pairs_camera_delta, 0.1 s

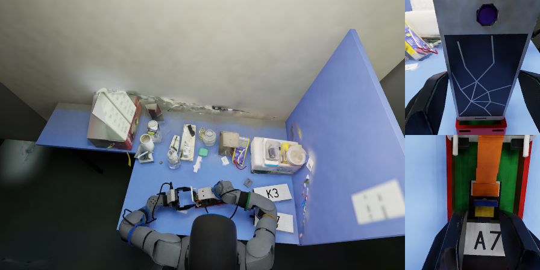R 40 306 978, -31 51 80, -15 -86 49, 29. L -44 277 905, 99 -12 8, 14 87 -48, 64. Camera 1026, 2 -50 -87

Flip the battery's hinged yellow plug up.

R: position x=+0 y=+2 z=+3 rotation rx=-0.1 ry=+0.8 rz=-0.2 grip=+1 | L: grip=-12
